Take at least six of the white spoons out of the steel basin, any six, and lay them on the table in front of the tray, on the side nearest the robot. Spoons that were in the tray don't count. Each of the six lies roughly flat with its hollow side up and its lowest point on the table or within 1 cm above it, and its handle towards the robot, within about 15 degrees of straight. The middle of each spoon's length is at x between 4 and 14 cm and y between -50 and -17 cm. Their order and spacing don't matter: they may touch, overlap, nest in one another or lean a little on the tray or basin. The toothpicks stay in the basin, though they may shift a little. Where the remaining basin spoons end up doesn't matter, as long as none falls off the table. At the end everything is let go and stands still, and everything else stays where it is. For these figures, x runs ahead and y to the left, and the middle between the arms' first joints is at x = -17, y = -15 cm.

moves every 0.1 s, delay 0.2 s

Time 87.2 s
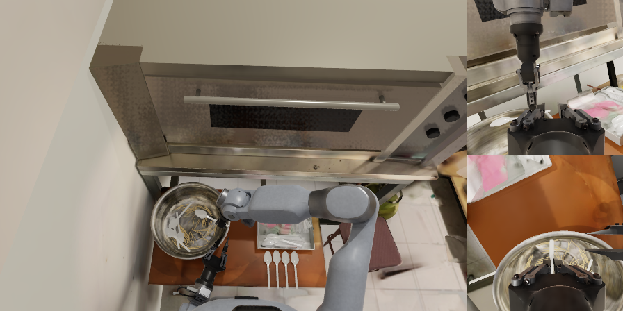C560 R493790338479597510458500409006e580665312 L499779321537511592588526461024e430753173

R506498499497518500495
R505497499498518501495
R506498498497518501495
R506498498497518500495 Le494500503
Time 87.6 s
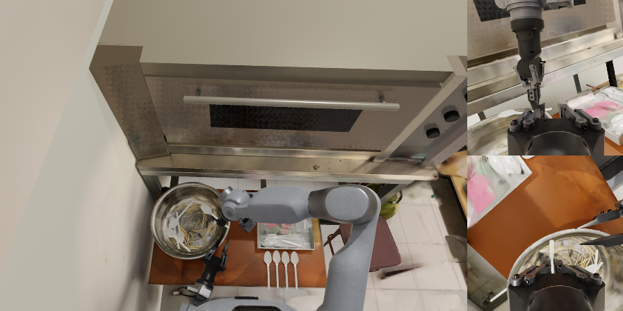C560 R495789338481598511435496424006e579661310 L499779321537511592588526461024e429753173

R506497500497518500495 Le493500503
R505497499497518500495e511510503
R505497499498518500495e515515505
R502498496497518502495
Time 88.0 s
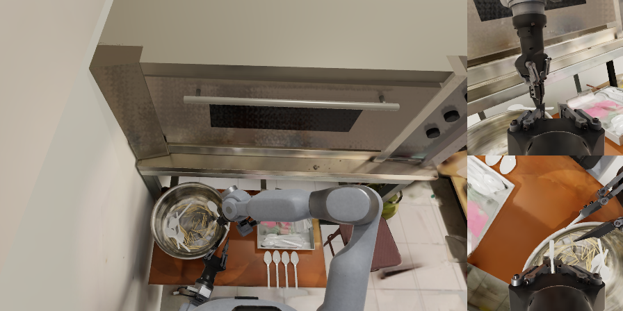C560 R498787337484598512417493445006e579660309 L499779321537511592588526461024e428753174

R502498496497518502495
R505498498497518501495
R504497498498518501495e512512503
R504496499499518501495e514514503
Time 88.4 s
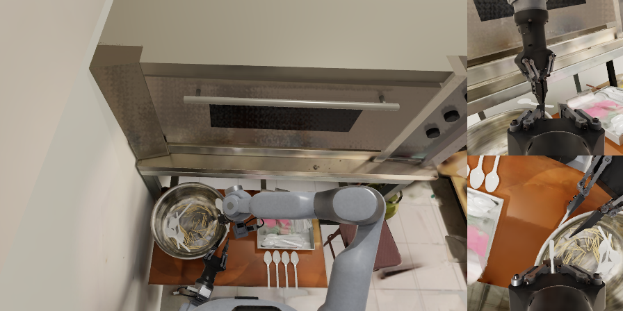C560 R500786336485598512405489470006e583663310 L499779321537511592588526461024e428753174

R502499495497518502495
R503498496498518502495
R504498498499518502495
R504498497499518502495e511510501
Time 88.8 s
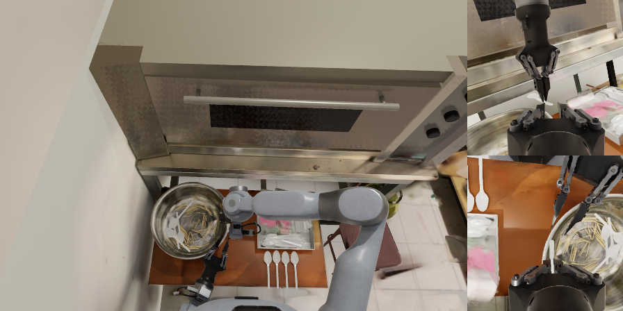C560 R502785335487598514401487498006e587666311 L499779321537511592588526461024e428753174

R504498497498518502495e512511501
R503498493498518503495
R502497493499518503495
R499498488499510502495
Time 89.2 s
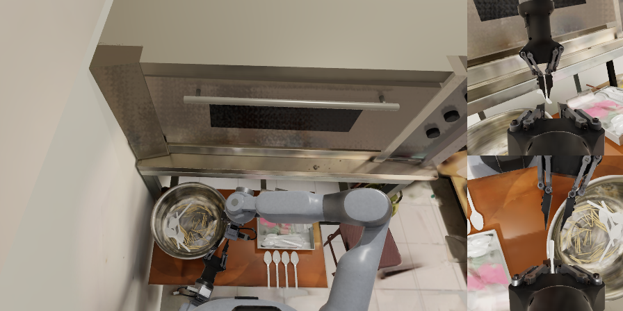C560 R504784335489598516404485525006e590669310 L499779321537511592588526461024e427753174

R496499487499503501495
R495500489
R496500492
R496500493500501500495e501506502
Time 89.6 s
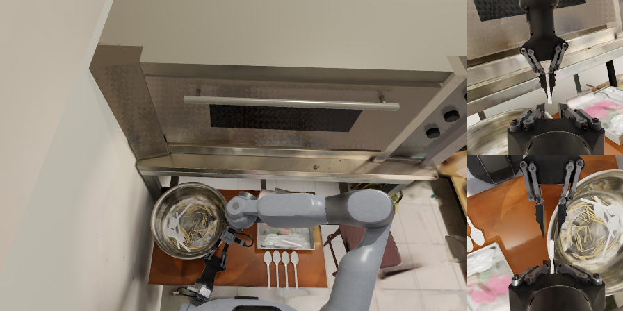C560 R504783331489598516409483538006e592669310 L499779321537511592588526461024e427753174

R496499493e501507502
R496500492
R497500493
R498501495
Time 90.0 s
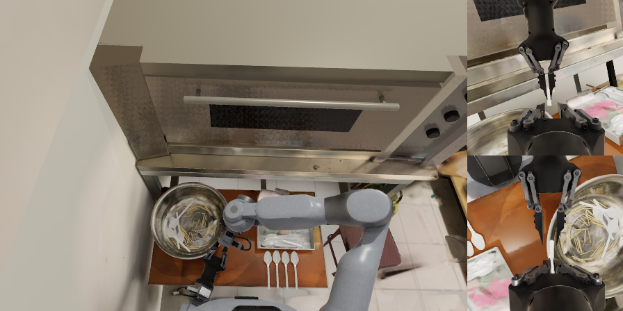C560 R503782328489598516409483539006e591671311 L499779321537511592588526461024e427753174

R499501497 L500500500500501500476
R499501498 L500500500500501500476
R499501498 L500500500500500500486
L501500500500500500494
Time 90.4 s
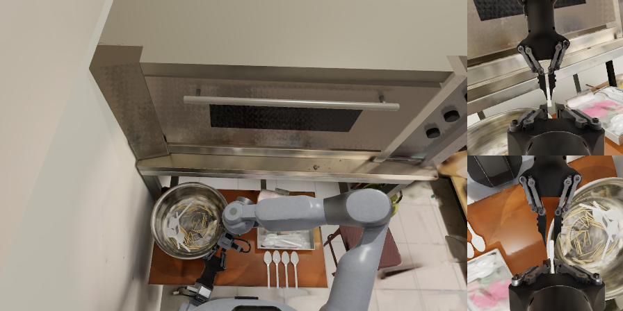C560 R502782327489598516409483539006e591671311 L499779321538511592588526461010e427753174

L501500500500500500494
L501499500500500500494
L501499500
R499500500500500501522
R499499500500500501522
R500500502498500502517 L501499499492498479494
R503502504497500502505 L499499500484495458494
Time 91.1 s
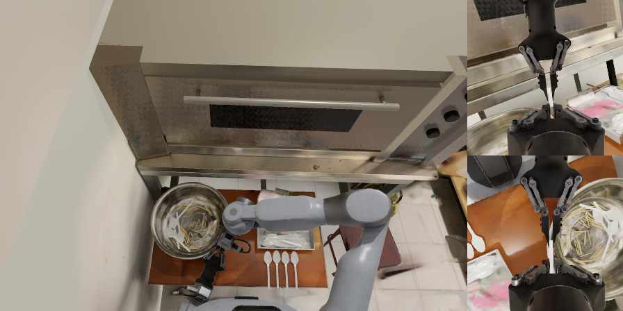C560 R502782326488598516409483539016e592671311 L499780321537512592588526461007e428753174

R504502507497500503500 L497500501481493453494
R504502507497500503500 L497500501481493453494
R504502508496501503500 L497500500482493453494e506499497
R504503507496500503500 L496501500481493453494e500499499
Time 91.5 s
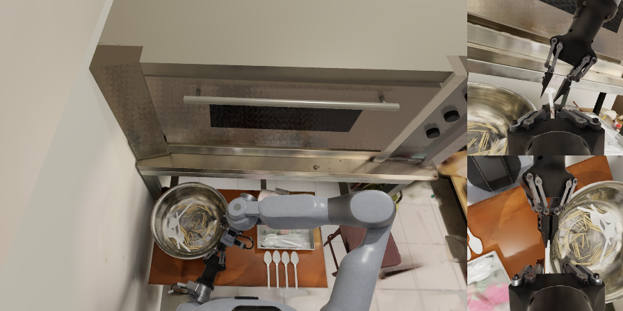C560 R502782327484598512409481538027e595673310 L500779321538512592588464468007e433753171

R504502507497500503500 L499502499481494453494
R504502507497500502500 L498500500482493453494
R504502507496500502500 L497501500481493453494e504499498
R505502507496500503500 L497502500481493453494e496499501
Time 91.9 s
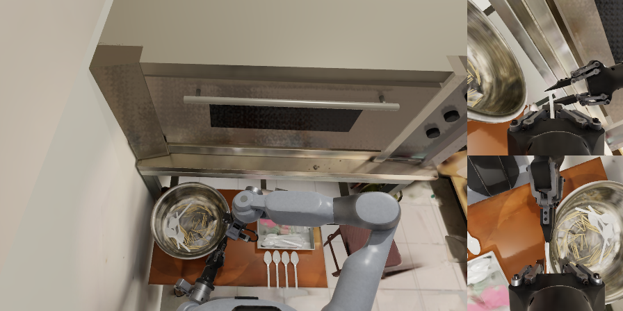C560 R502783329480598507410478538027e599675310 L500779321538512592541409494007e437753170

R505502508497501503500 L500502499482495455494
R504502507497501503500 L501501500482495454494
R503502504 L497503500489496473494e493500502
R503502505498500502500 L497503499488496473494e486500503
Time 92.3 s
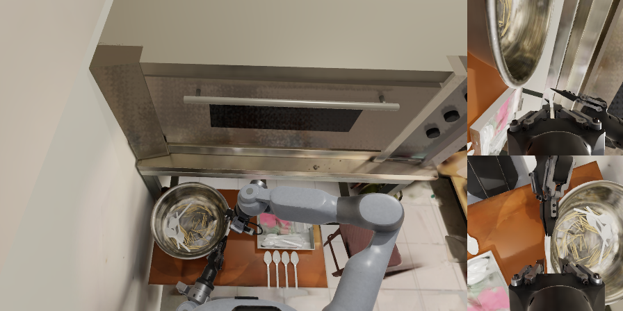C560 R503784331476597503411477539027e601677309 L500779321538512592480404521007e439753169

R503502505497499502500 L502503498484496460494
R503501506 L501500500490497473494
R503500504499501500491 L498503500488496473494e494500502
R502500501499501500491 L499503499483495459494e498499500
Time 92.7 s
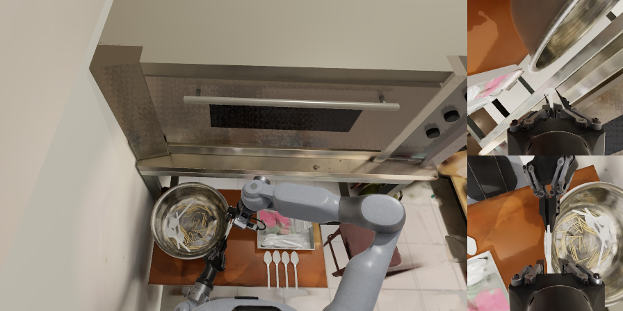C560 R504784333472596499411475538027e603680309 L500779321539512592432437537007e440753169

R502500501500501500490 L502500499490497474494
R503500501500500500495 L499501500498499494494
R502500501500500500483 L499503499
R502501501500500500484 L499503499
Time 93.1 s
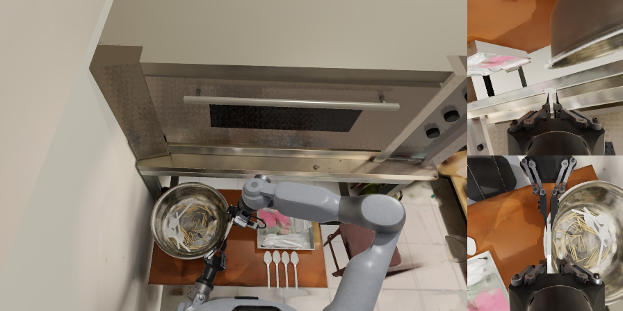C560 R504784333472596498412475539017e604680309 L500779321538512592412474540007e441753168

R501501501500500500492 L500503498e492499502
R500500501500500500495 L501503498e492499502
R500500502501500500495 L501502499
R500499502501501500495 L500502499
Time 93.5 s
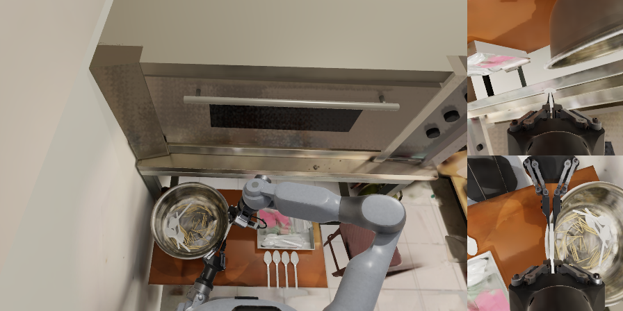C560 R504785333472596498411475539006e604680308 L499779321538512592412474540007e440753169

R500499502
R500499502
R500499502
R500499502
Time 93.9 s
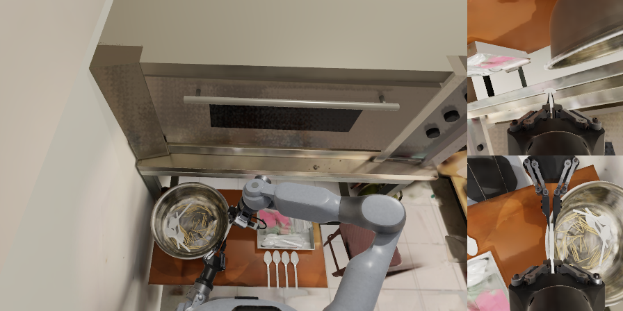C560 R504785333472596498411475539006e604680308 L499779321538512592412474540007e439752169

R500499502 L500501500499500500519
R500499502 L500501499499500500519
L495498486500500500515
R500501497 L489494473
R508509488500497498495 L486497471498499501500
R516517479502494496495 L486498475496498501500
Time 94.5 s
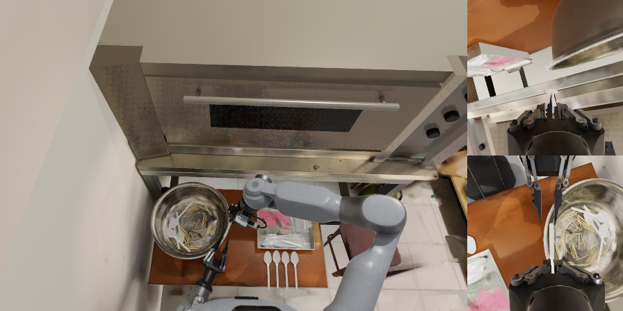C560 R504784334472596499412474540006e604680308 L499779319539512591412474541023e438751167

R520522474502493495495 L486496477496497501500
R520522473502493495495 L486496477496497502500
R520521474502493495495 L487497477496497502500
R520521473502493495495 L487497477496497502500
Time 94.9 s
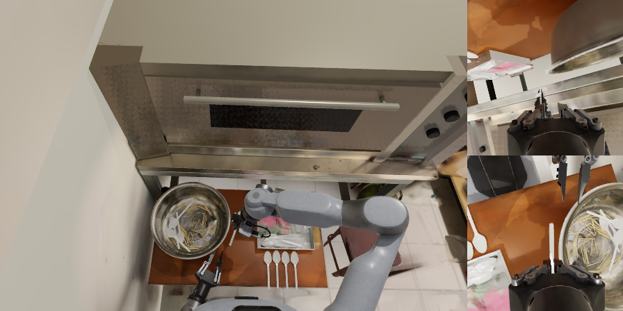C560 R510790327477597501408478532006e606680307 L493779306536518591412475540024e434735159

R520521473502493495495 L492497487498498501500
R520522473501493495495 L496497497
R520522473501493495495 L498497502e494500502
R521522473501494495495 L498497502e494500502
